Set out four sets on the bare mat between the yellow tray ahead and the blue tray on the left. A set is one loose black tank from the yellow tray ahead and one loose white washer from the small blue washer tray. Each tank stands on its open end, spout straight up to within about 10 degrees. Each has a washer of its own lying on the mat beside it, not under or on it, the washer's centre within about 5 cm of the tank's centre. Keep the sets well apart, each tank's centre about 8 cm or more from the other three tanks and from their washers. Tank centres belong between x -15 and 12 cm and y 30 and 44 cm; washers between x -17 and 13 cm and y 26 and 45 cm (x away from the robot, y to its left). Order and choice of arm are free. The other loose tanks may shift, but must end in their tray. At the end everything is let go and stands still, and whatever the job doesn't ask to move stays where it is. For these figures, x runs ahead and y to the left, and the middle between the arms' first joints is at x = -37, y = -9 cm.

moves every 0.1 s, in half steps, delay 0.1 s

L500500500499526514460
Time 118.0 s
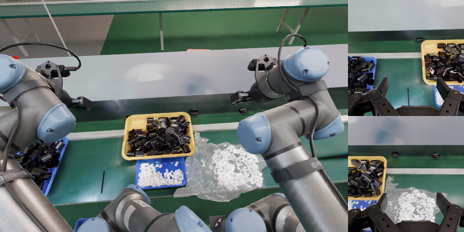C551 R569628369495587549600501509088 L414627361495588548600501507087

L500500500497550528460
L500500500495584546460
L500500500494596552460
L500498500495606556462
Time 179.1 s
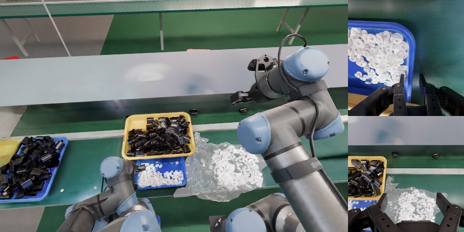C551 R569628369495587549600501509088 L455727346509593535402514489030

L500500500
hold
hold
hold
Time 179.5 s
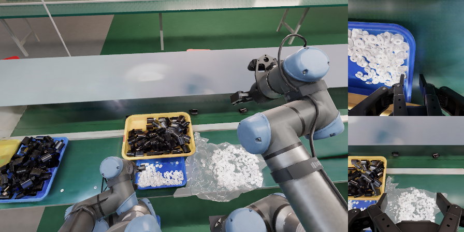C551 R569628369495587549600501509088 L455727345510593535402514489030

hold
hold
hold
L500500500
L498502500
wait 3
L500500500
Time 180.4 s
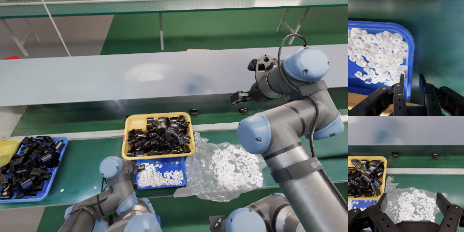C551 R569628369495587549600501509088 L454727345510593535402515489030

L498500500
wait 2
L500500500
L498500500
hold
L498498500
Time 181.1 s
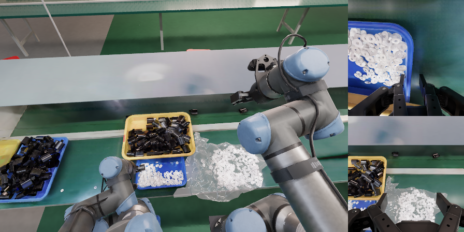C551 R569628369495587549600501509088 L454727345510593535402515489030

hold
hold
hold
hold
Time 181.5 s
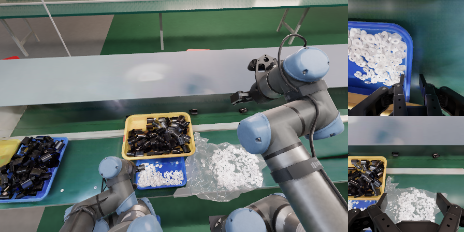C551 R569628369495587549600501509088 L454726345510593535402515489030

hold
hold
L498500500
hold
hold
L498502500
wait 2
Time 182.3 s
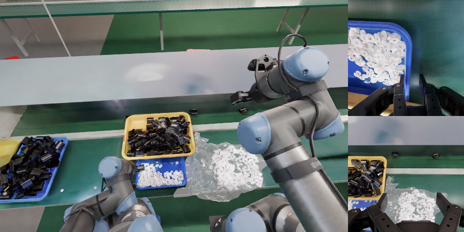C551 R569628369495587549600501509088 L454726345510593535402515489030

L500500500
hold
hold
hold
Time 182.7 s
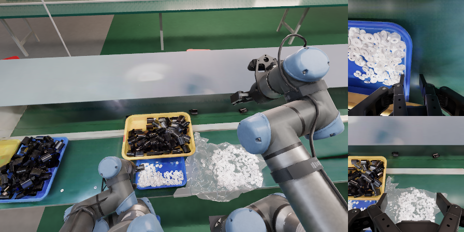C551 R569628369495587549600501509088 L454726345510593535402515489030

hold
L502500500
L502498500
L504496501
L504496501
L506498501
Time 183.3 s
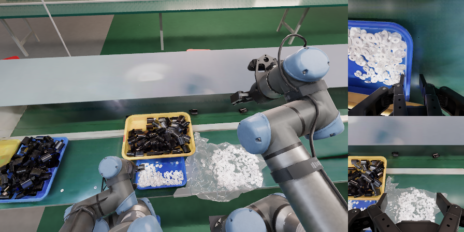C551 R569628369495587549600501509088 L454726346510593535402514489030

L504498499
L504498501
L504498501
L506498501
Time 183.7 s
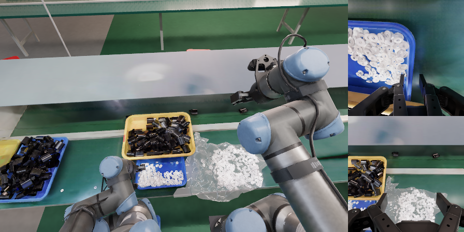C551 R569628369495587549600501509088 L455726345510593535402514489030

L504496501
L504496501
L502496500
L500496500
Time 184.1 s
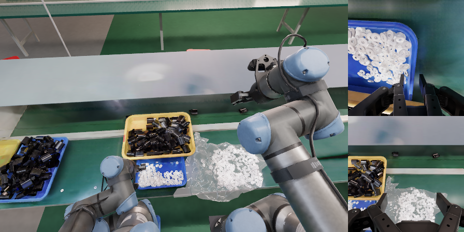C551 R569628369495587549600501509088 L456725346510593535402514489030

L500494500
L500494500
L502494500
L500496500
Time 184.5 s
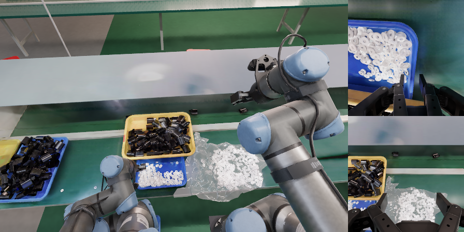C551 R569628369495587549600501509088 L456725346510593535402514489030

L498494502
L498494502
L498494502
L500494500
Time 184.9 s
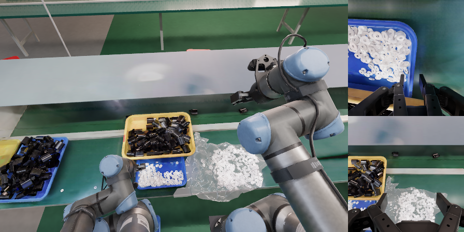C551 R569628369495587549600501509088 L455724346510593535402514489030

L498494500
L498494500
L498494500
L500494502
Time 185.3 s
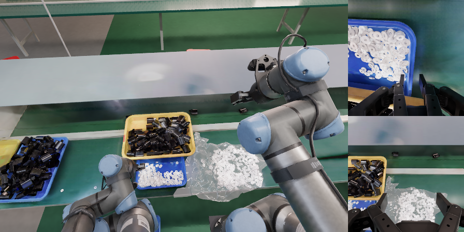C551 R569628369495587549600501509088 L455723345509593535402514489030

L500494502
L500494502
hold
hold
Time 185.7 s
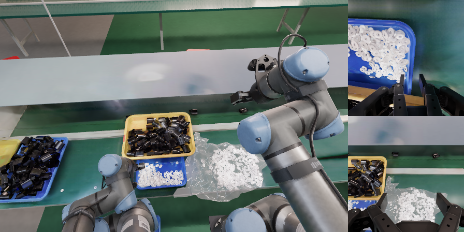C551 R569628369495587549600501509088 L455722345509593535402514489030

hold
hold
L500490498502500498488
L500480498502500500488
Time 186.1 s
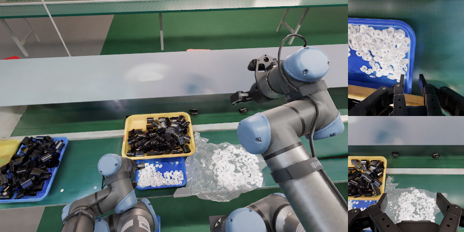C551 R569628369495587549600501509088 L455722345510593535402515489029

L505468495502500500488
L514464492
L509476494
L505488497
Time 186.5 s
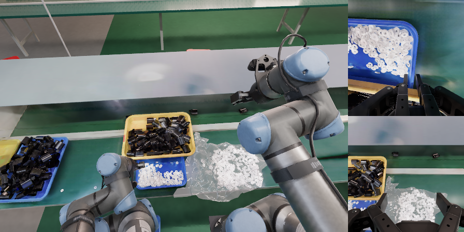C551 R569628369495587549600501509088 L456716345510593536402515489017

hold
hold
hold
L504500501498500500500
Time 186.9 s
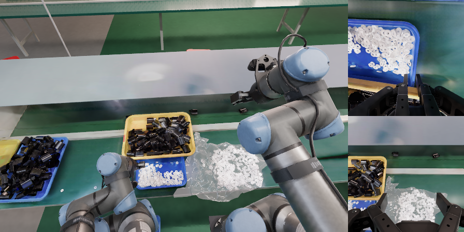C551 R569628369495587549600501509088 L456716344510593536402515489017

L518496503492502498500
L539494508486506497500
L561492512480510498500
L580496516476514499500
L597502517473516503500
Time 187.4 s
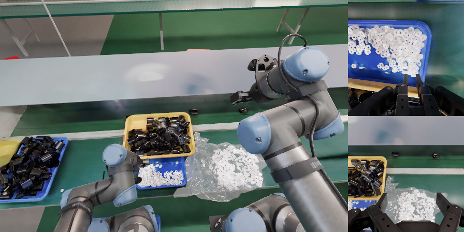C551 R569628369495587549600501509088 L464714346512595527401515492017

L613514516472516507500
L624524510473516511500
L630534503477516514500
L625538494480516517500
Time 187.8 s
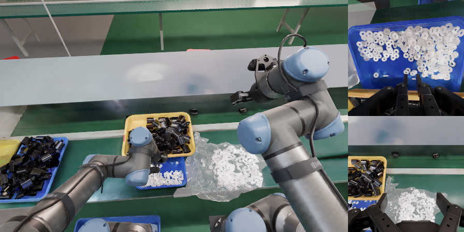C551 R569628369495587549600501509088 L484717349510599510400510499017

L614540488485514515500
L593536486489512514500
L560526487494508509500
L526512493497504506500
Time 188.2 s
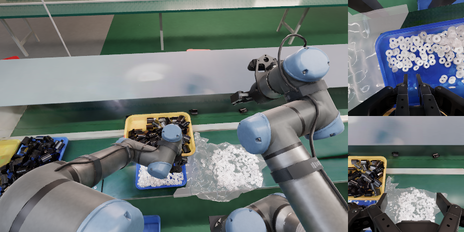C551 R569628369495587549600501509088 L503723347501600500400501508017

L504504499
hold
hold
hold
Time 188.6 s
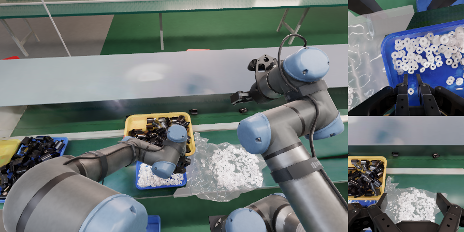C551 R569628369495587549600501509088 L505724347500600500400500509017

hold
L500504500
L500506500
L500506498
L500506498
L500506498
L500506498
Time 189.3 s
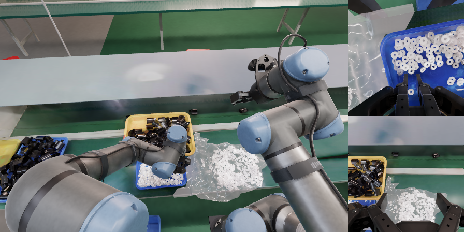C551 R569628369495587549600501509088 L505725347500600500400500509017

L498506498
L498506498
L500508498
L500506498
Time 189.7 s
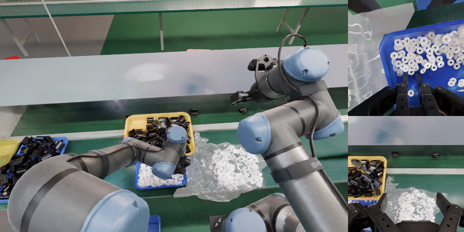C551 R569628369495587549600501509088 L505726347500600500400500509017

L500506498
L498506498
L500506500
L500504500
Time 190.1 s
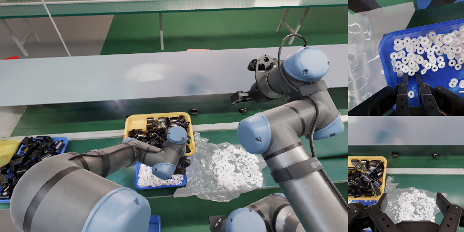C551 R569628369495587549600501509088 L505727347500600500400500509017

L500504500
L500504500
L500506500
L498506498
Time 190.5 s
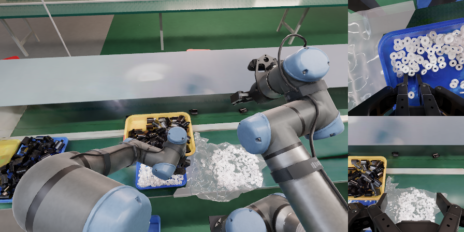C551 R569628369495587549600501509088 L505728347500600500400500509017

L498504498
hold
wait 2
L500500500500500500494
L500500500500500500494
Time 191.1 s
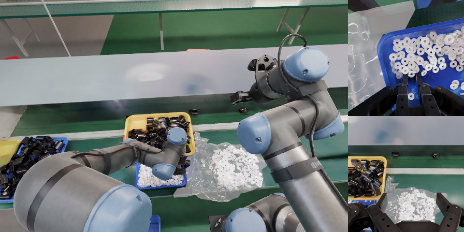C551 R569628369495587549600501509088 L505728347500600500400500509017

L500500500500500500494
hold
L500500502
L499500504
L499498504
L501498504
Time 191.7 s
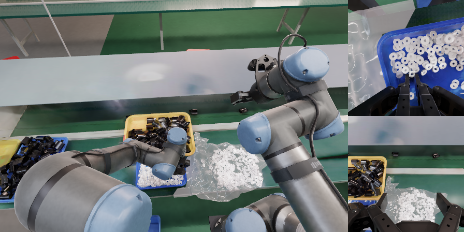C551 R569628369495587549600501509088 L505728347499600500400500509012

L501498504
L501498506
L501500506
L501500506
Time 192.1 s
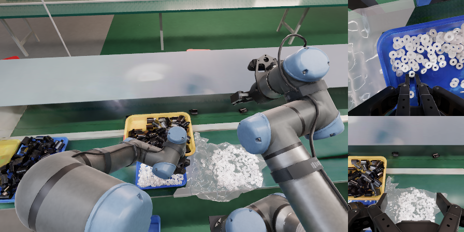C551 R569628369495587549600501509088 L505728348499600500400500509012

L501500506
L501500506
L501500504
hold
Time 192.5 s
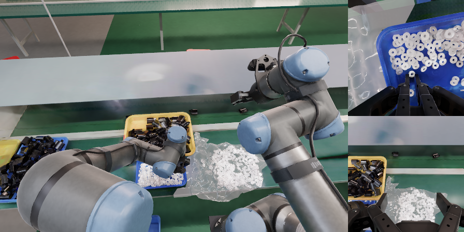C551 R569628369495587549600501509088 L505728349499600500400500509012

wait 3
L500500500500500498505
L500500500500500498505
L500500498500500500505
L501498496
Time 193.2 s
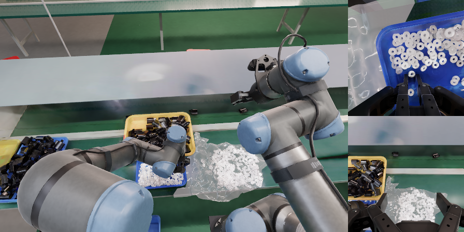C551 R569628369495587549600501509088 L505728349500600500400500509016

L501498494
L501500496
L501500494
L499502494
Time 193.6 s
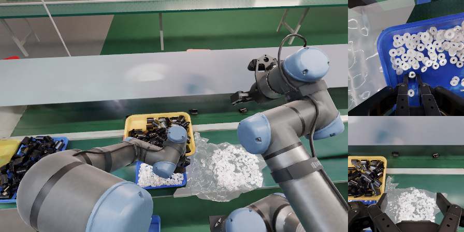C551 R569628369495587549600501509088 L505728348499600499400500509017

L500502492
L499502494
hold
hold
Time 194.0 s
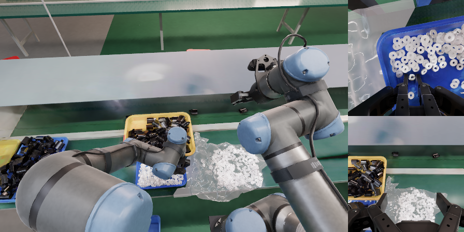C551 R569628369495587549600501509088 L505728347499600499400499509017

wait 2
L500500500500500498494
L500500500500500498494
L500500500500500500495
hold
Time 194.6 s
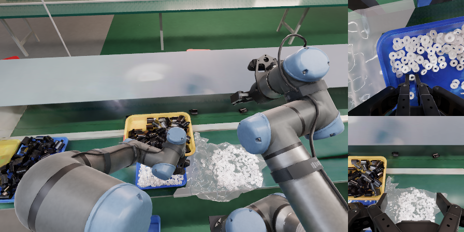C551 R569628369495587549600501509088 L505728347500600500400500509012

L501498504
L501498506
L500492508
L499486506
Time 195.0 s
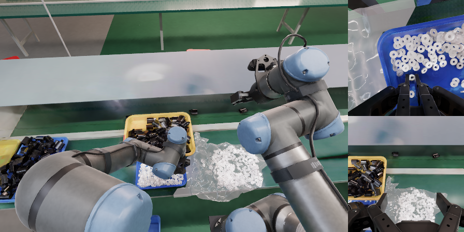C551 R569628369495587549600501509088 L505728348500600500400500509012

L501460506
L499438504
L485412501500496498500
L470404498500492498500
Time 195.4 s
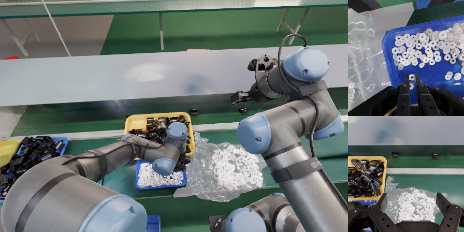C551 R569628369495587549600501509088 L505720348500600500400500508012

L440402494501486496500
L418410492501484496500
L400414491501482496500
L400414491501482496500
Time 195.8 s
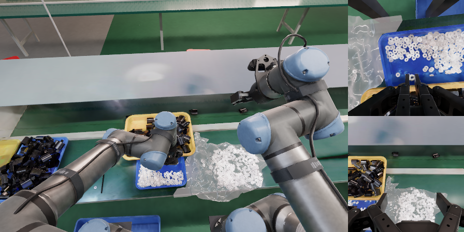C551 R569628369495587549600501509088 L494703347502600500400502500012

L400412491501482496500
L402412491501482496500
L400412491501482496500
L400412491501482496500
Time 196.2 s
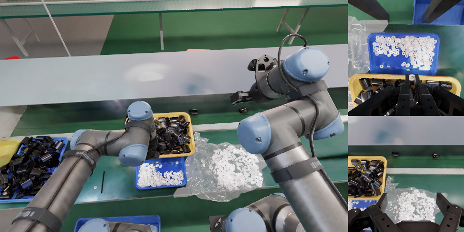C551 R569628369495587549600501509088 L476688345504600501401504489012

L436442496503488496500
L474474499
hold
hold
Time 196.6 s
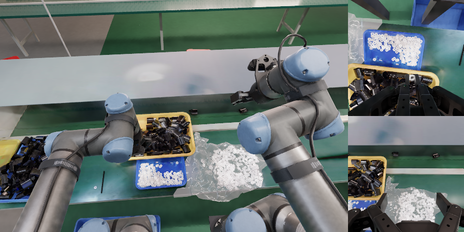C551 R569628369495587549600501509088 L465679344505600502402505482012

hold
L488512508498494500500
L449542531498478502500
L395586555498456502500
L341624563497436504500
L306650543497422504500
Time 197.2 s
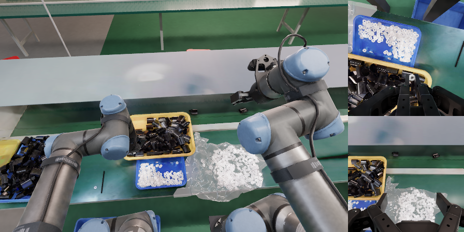C551 R569628369495587549600501509088 L454688351504600502406505466012

L292658510495414505500
L301652475495416503500
L330632450495424503500
L371604442498438502500
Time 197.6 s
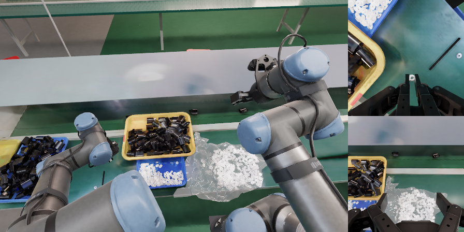C551 R569628369495587549600501509088 L419715352501600501435502424012

L421566454498460502500
L466528477498482500500
L491506494
hold
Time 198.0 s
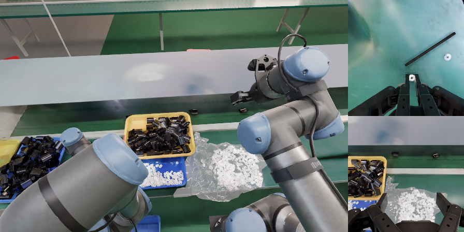C551 R569628369495587549600501509088 L405726345500600500454500411012

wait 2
L500502500
L500504500
L500506500
L500506500
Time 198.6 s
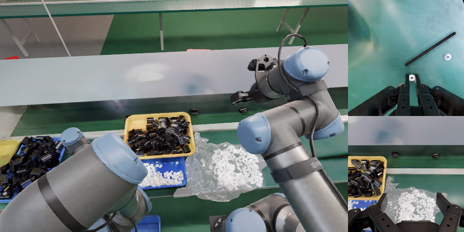C551 R569628369495587549600501509088 L405727346500600500454500411012

L500508500
L500506500
L500508498
L500506498
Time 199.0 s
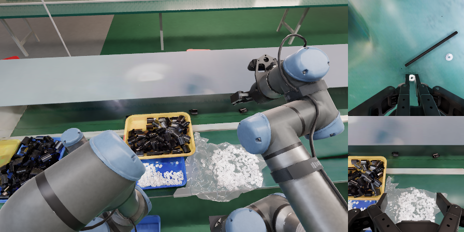C551 R569628369495587549600501509088 L405728346500600500454500411012

L500506498
hold
hold
hold
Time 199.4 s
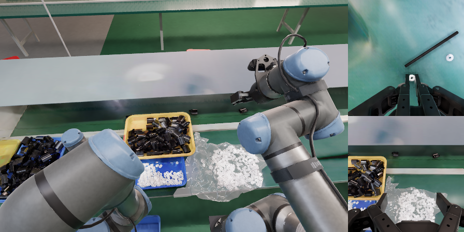C551 R569628369495587549600501509088 L405728345500600500454500411012

hold
L500500500500500502505
L500500500500500500505
L502492500500500500505
L502484500
L514446503500506502500
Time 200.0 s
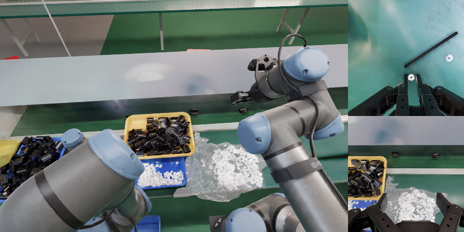C551 R569628369495587549600501509088 L405728345500600500454500411017

L526418505500514502500
L560400508497524504500
L582408510497530504500
L599412513495534503500
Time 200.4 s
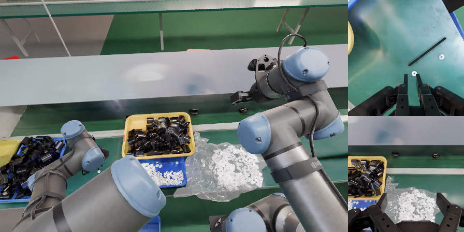C551 R569628369495587549600501509088 L412714346499600498446498416017

L597412513497534504500
L564442508498522502500
L528474503500508500500
hold
